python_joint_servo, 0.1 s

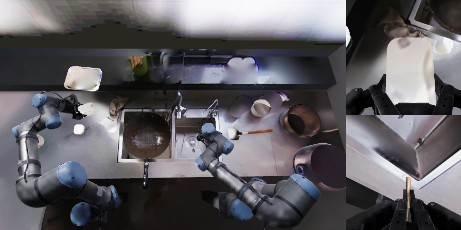R joints -49 -92 -120 -82 91 2, 331 -335 102, -33 -26 -91, 62 -79 0, 5. L joints -61 -107 -94 -72 66 98, 619 524 179, 15 -38 -91, -93 -36 0, 75. Camera 169 -23 1413, 32 -4 -95, -2 -100 3
right.servo_j([-0.860, -1.608, -2.096, -1.439, 1.590, 0.031])
right.gripper.move(0.005)
left.servo_j([-1.065, -1.876, -1.644, -1.251, 1.159, 1.709])
left.gripper.move(0.075)

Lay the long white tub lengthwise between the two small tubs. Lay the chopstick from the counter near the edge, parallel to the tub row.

right.servo_j([-0.797, -1.690, -2.011, -1.427, 1.713, 0.285])
right.gripper.move(0.000)
left.servo_j([-1.054, -1.805, -1.758, -1.327, 1.183, 1.999])
left.gripper.move(0.035)
